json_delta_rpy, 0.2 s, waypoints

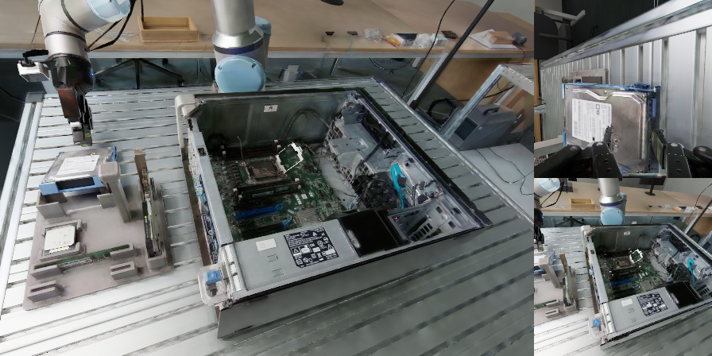R 180 -424 46, 81 -1 -59, -59 1 -81, 46. Camera 724 -274 501, -57 35 -74, 35 92 17

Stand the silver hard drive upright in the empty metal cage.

{"arm": {"position": {"x": 7.9, "y": 2.0, "z": -7.4}, "rotation": {"roll": 0.2, "pitch": 1.5, "yaw": 0.0}, "grip": 0.52}}
